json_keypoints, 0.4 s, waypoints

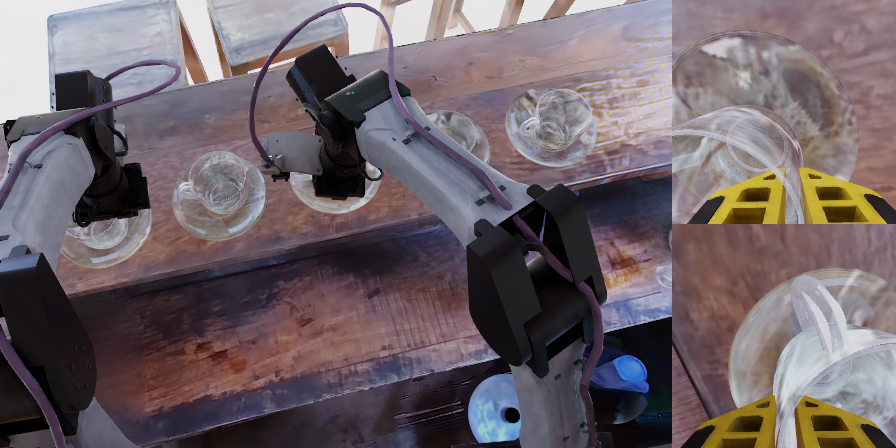R 406 -5 208, 16 14 -98, 98 -11 14, 7. L 388 298 200, 11 17 -98, 14 -98 -16, 6. Camera 50 17 940, 36 -3 -93, -8 -100 0
{"right": {"points": [386.9, -22.7, 325.2, 392.5, -3.8, 206.1, 418.8, -6.9, 209.8]}, "left": {"points": [374.1, 277.8, 317.4, 389.5, 285.7, 198.0, 385.8, 311.1, 202.0]}}

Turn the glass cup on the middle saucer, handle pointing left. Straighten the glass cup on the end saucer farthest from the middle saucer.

{"right": {"points": [386.9, -22.6, 325.2, 395.6, -3.9, 206.5, 415.3, -6.2, 209.3]}, "left": {"points": [373.6, 277.7, 323.3, 391.1, 288.5, 204.7, 388.4, 308.1, 207.8]}}
